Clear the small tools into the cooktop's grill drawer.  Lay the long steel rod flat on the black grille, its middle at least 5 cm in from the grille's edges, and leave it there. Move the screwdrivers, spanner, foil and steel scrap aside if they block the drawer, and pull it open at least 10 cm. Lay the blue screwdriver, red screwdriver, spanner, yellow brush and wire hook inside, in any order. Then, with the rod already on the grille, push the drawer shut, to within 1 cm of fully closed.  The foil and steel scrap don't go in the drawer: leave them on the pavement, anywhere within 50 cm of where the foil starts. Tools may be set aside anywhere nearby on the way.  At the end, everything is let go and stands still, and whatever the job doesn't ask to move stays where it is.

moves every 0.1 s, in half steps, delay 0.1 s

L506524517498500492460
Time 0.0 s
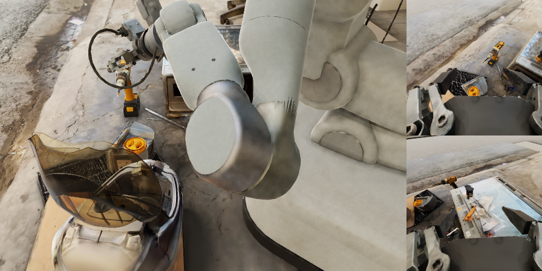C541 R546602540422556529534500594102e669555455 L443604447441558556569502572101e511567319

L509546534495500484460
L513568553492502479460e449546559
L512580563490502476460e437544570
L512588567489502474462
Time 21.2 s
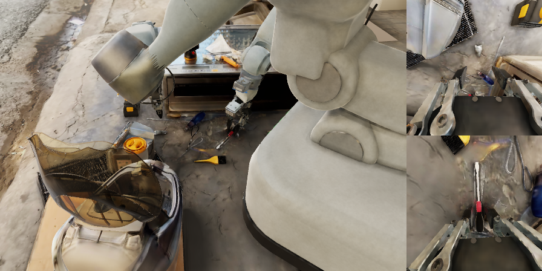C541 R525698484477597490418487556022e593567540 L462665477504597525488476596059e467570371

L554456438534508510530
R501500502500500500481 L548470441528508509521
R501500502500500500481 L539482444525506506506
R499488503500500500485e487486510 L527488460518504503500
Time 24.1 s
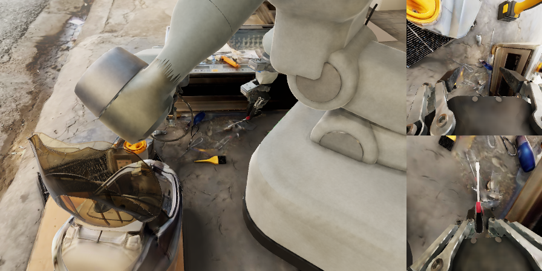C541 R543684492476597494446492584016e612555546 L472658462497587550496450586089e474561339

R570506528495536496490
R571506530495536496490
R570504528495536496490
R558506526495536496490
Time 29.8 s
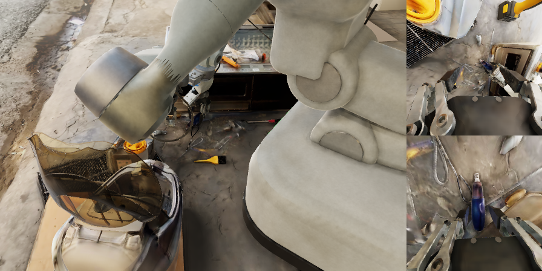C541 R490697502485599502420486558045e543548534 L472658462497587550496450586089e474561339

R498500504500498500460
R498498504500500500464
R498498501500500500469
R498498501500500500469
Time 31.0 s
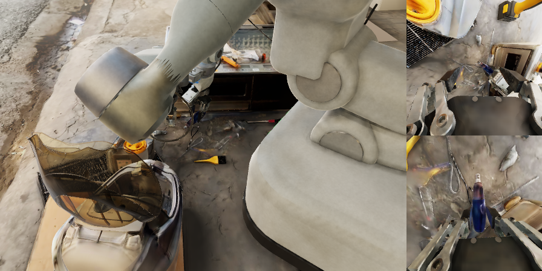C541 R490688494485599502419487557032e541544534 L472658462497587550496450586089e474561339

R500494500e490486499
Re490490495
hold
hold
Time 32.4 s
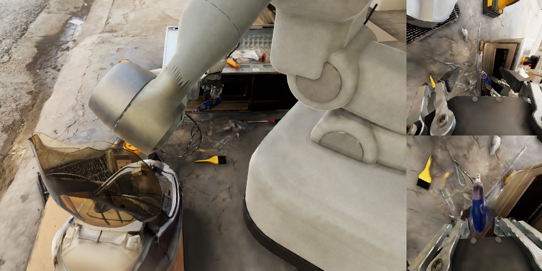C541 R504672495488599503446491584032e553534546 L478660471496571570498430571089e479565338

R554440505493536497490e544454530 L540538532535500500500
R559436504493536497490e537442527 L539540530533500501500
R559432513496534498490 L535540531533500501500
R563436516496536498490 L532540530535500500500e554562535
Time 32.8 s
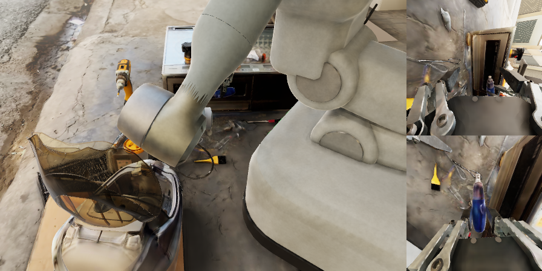C541 R515660497491600501470496595032e564527552 L486664480496548587499413548089e487575342

R555444509495532499490 L534550545533500501500e562574561
R544450507495526499490e539448514 L532562560532498499500
R531464505497518499490e513448506 L525564573533498501500
R522474510500512500490 L513568572532498502500
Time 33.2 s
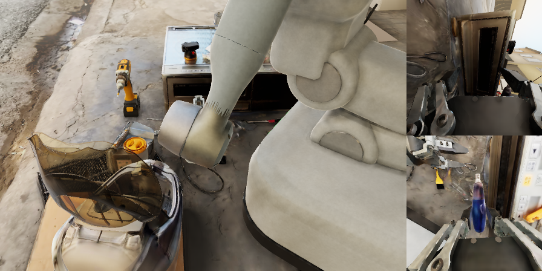C541 R526650499493600499492500600032e575519556 L494670493496522598499402522089e498589356

R515488505499506498490 L504560561522498501500
R505496501e486478497 L496552551508498502500
Re475476494 L490534538
L493520535
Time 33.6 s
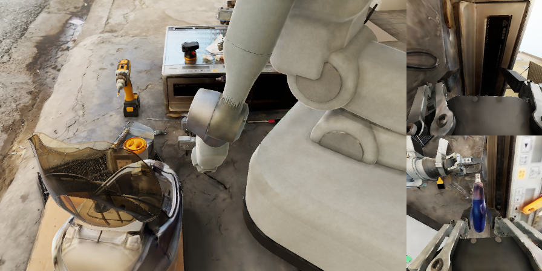C541 R528647499493600499495501600032e575515556 L496679506495507600500400507089e508598381

L494510517
L500504507
hold
hold
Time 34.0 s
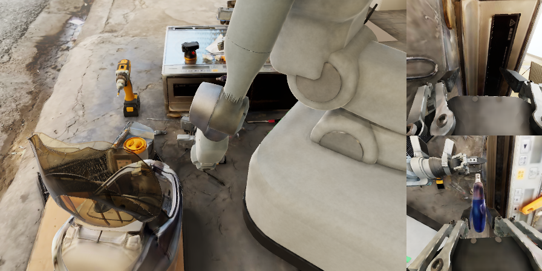C541 R528647500493600499495500600032e574513556 L495681509495508600500400508089e508598387

hold
hold
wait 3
L499498517
L498498536
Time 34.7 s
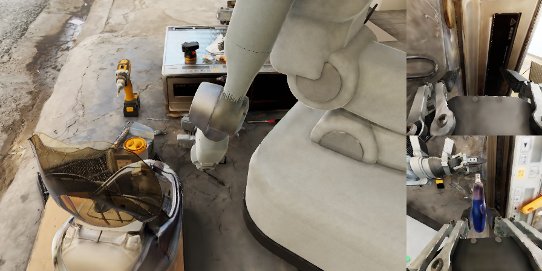C541 R528647500493600499495500600032e574513556 L495681509495508600500400508089e509598388

L498498539
L497502530
L496506516
L497502514
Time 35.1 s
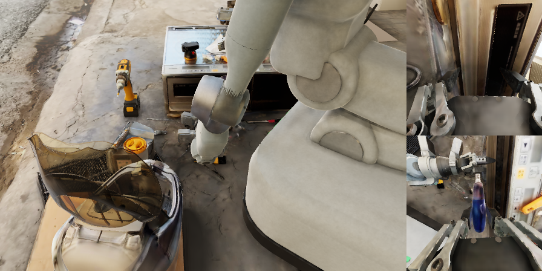C541 R528647500493600499495500600032e574513556 L495680516495507600500400507089e510598394

L496502505500500500473
L497502499500500500473
L498498501501500502480
L498486508504500500494
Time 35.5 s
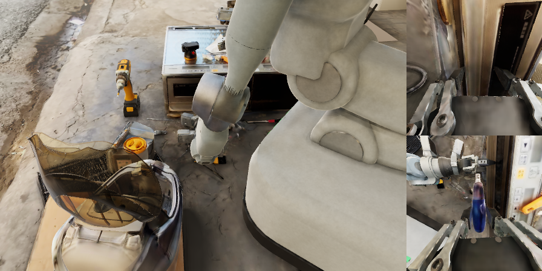C541 R528647500493600499495500600032e574513556 L495683516496510599500400510067e510598396

L498482508
L496482509
L498482508
L498484508
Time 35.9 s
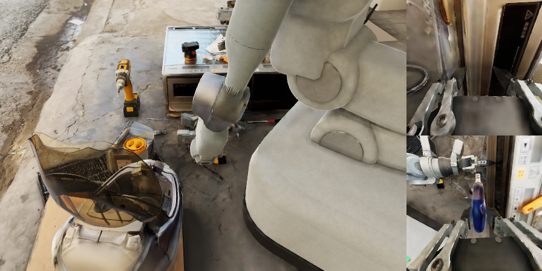C541 R528647500493600499495500600032e574513556 L495683516496510599500400510065e510598396

L498484508
L498486508
L498486508
L498486508504498500507
L498488508
L498488508
L498488508
L498488508
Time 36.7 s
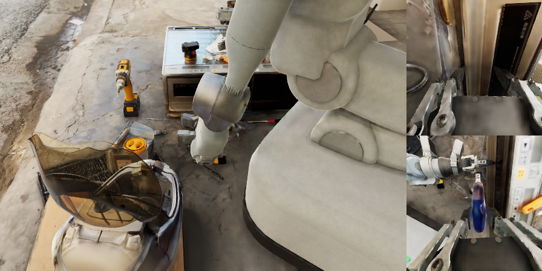C541 R528647500493600499495500600032e574513556 L495683516495509599500400509067e510598396

L498488508
L498488508
L498488508
L498488508
L498488508
L498488508
L499488505
L498488501
L500488496
L499488494
L498488489
L501488486
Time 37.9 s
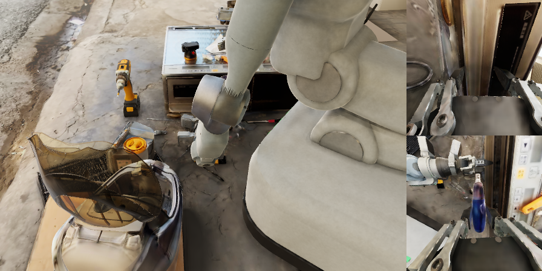C541 R528647500493600499495500600032e574513556 L495682514495509599500400509068e510598393

L499488479
L499488475
L500488469
L500488465
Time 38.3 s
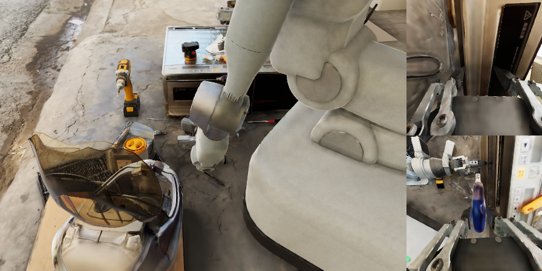C541 R528647500493600499495500600032e574513556 L496682508495509599500400509068e509598387

L501488462
L501490462
L500490461
L500490458
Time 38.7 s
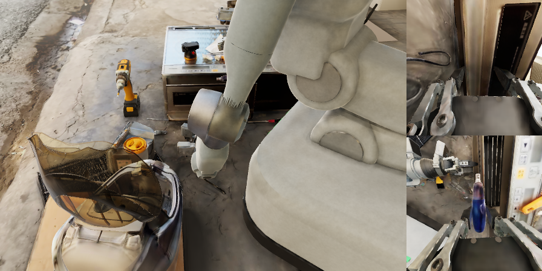C541 R528647500493600499495500600032e574513556 L496682500495509599500400509068e508598379

L500490458
L500490458
L500490458
L500490458
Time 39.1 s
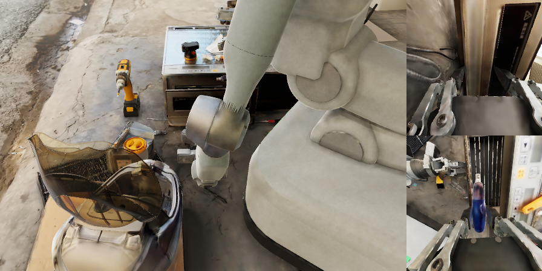C541 R528647500493600499495500600032e574513556 L497682491495509599500400509068e507597372

L499490463
L499492468
L499492479
L498492485
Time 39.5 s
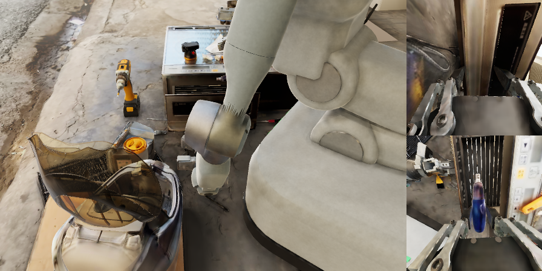C541 R528647500493600499495500600032e574513556 L497682483495509600500400509068e507596367

L498492492
L498492497
L497492499
L497492499
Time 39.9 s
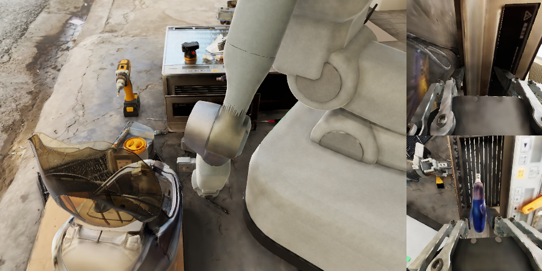C541 R528647500493600499495500600032e573513556 L497682483495509600500400509068e507596366

L497492499
L497492499
L497492499
L497492499
L497492499
L497492499
L497492499
L497492499
L497492499
R497514511510500501490 L497492499501500502522
R494530525520500502490 L497492499501500502522
R496560528528500500490 L498498478484500500515
R496580533532500499490 L499512452465500500500
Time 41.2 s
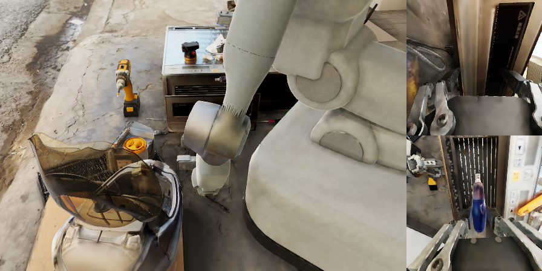C541 R526651503492599510496490599032e568517554 L497679483495508600500400508090e506594364

R503600517518500499490 L504512449464500498500
R506612506 L520518460467502496500
R509604507e499584482 L524522455460502496500
R505592504e506578483 L518526440451502497500
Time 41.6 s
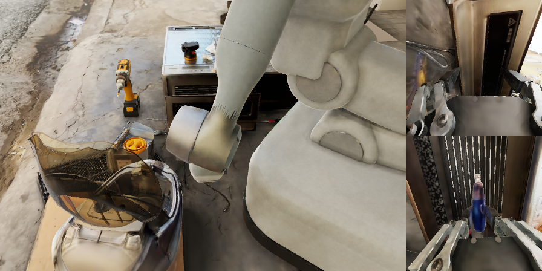C541 R525670507491598520495480598032e558531549 L495677479494527596499404527091e500587349

R505572501 L524522439453502496461
R503554501 L532522444455502494461
R501534502 L533530443453502496471
R503522501 L528530446451502497490e491478477
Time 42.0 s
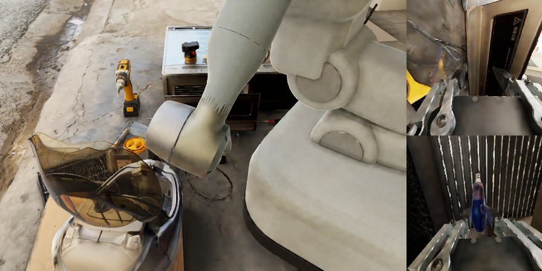C541 R526683507492598520496480598032e558542546 L497677472495552585497415552057e494578340

R503510501500500500514 L525528448453502496500e493486488
R502504499500500500511 L521526445453502496500
R500502500500500500509 L519530438451502497500
L520528439452502498500
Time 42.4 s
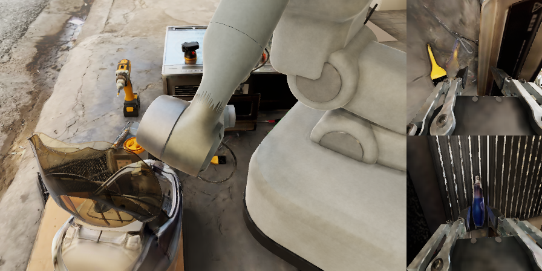C541 R526685507492598520496479598041e558543545 L501678466498576565495435576052e491576339

L523530437451502497500
L524528439453500496500
L519526442453500496500
L518528440451502497500
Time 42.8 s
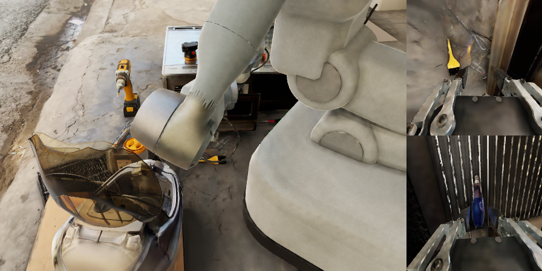C541 R526685507492598520496479598041e558543545 L505679460500590544494456590052e489578344

L514526442451502497500
L514528442451500497500e505532555
L511540440455500499500e510530552
L509548441460500499500
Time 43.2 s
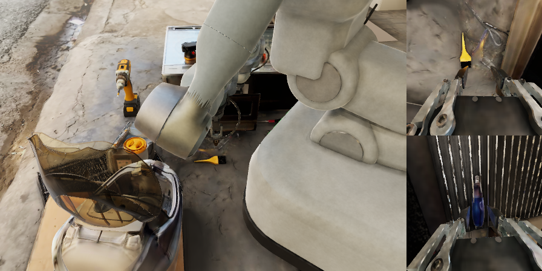C541 R526685507492598520496479598041e558543545 L508680456503598519494481598052e488583355

L501548443467500499500
L500540453474500499500
L498530454479500501500
L501522455484500500500
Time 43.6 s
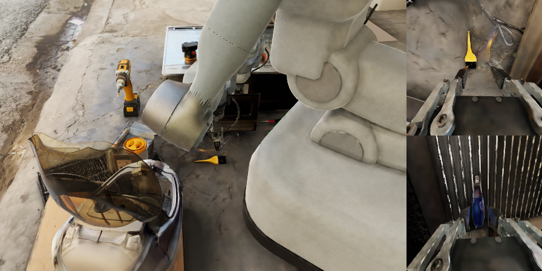C541 R526685507492598520496479598041e558543545 L509685454504600506494494600052e489587363

L500520453487500501500
L500520453487500501500
L501520455487500501500
L501518455487500501500
L502514468491500501500
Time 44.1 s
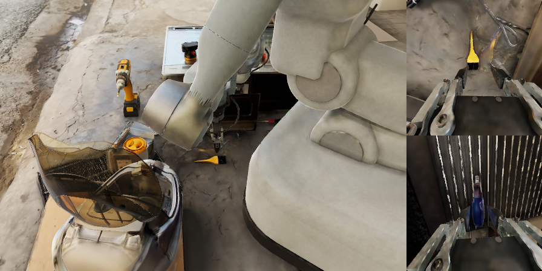C541 R526685507492598520496479598041e558543545 L509686451503600502494498600052e489587364

L501508478
L499504487
L500502493
hold
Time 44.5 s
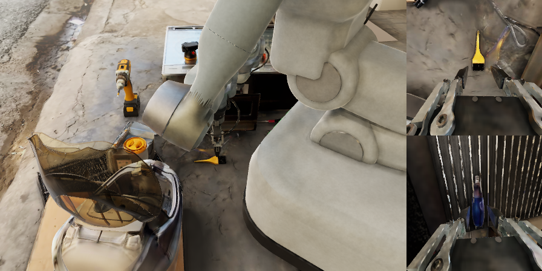C541 R526685507492598520496479598041e559542546 L509687449503600500494500600052e489587364

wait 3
R512470500 L500528500
R523442500 L503554501
R563448497493498504500 L505556497
R598468493486496508500 L502544496
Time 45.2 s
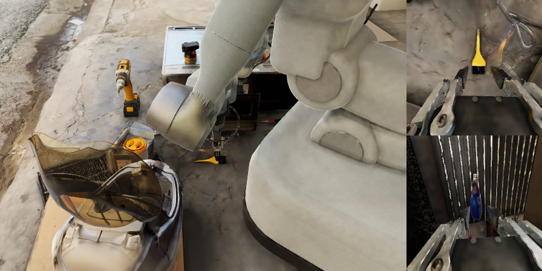C541 R529679507490598520496480598041e563539549 L509694449503600500494500600052e490588365

R632488491484496505500e631480540 L500526500
R629494490483496506500e638484532 L501514502
R632508486480498505492 L502504503502502499486
R628516488481498507492 L502500503502502499486
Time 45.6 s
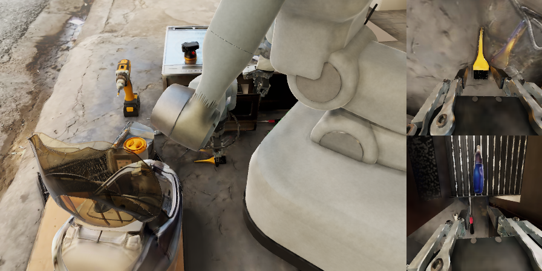C541 R551676506483598508492491599040e585535555 L509698448503600500494500600050e492589366

R605536493489498504494 L503500501502500499460
R584552496493500500500e549528492 L504498502501500497460
R550548498496498500500e532530490 L503486501499500498465
R534538503497500502500 L501474502500500500465
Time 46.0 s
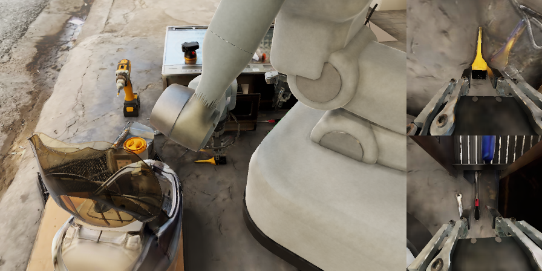C541 R569683503480598499490499599034e598535556 L509698448504600500494501600035e491589365

R513518502 L498458504503500501465
R507506503 L497450502
L496458505
L498468508e477486500
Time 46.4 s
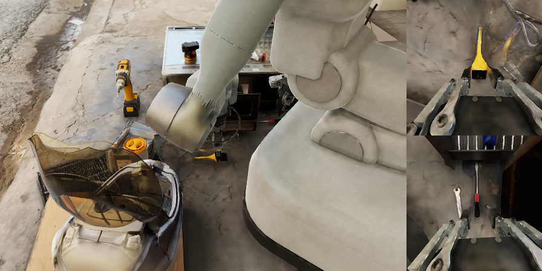C541 R572687504479598498490500599034e600538555 L510691447504600499494501600035e490587363

L497482507e480490502
L496492505
L500496504
L499496503
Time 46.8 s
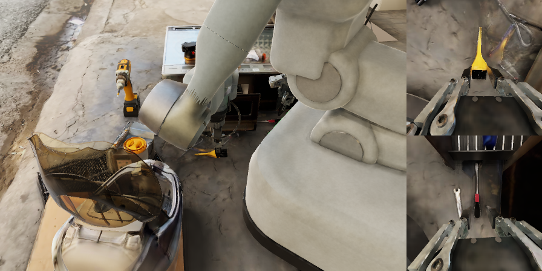C541 R572687504479598498490500599034e599539554 L509688447504600500494500600035e487586363

L498498504
L498498504
L498498504
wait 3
R491528496500504500500 L497470511503500501490
R483554491500508500500 L496440521505500501490
R483554494 L492408537510500501490
R488542500 L491392543512500500490
R494526501 L488384547514500501490
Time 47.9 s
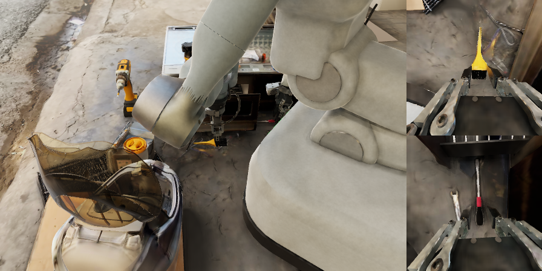C541 R569695503479598498494500600034e595545553 L509675451503600504494497600035e484584363

R494516501e503514493 L488384547514502501490e457470510
R497508499500500500486e507508496 L489392556514502501490e451470527
R498504501502500499486 L484402570514502503490
R500502500502500499471 L487440592512502500490
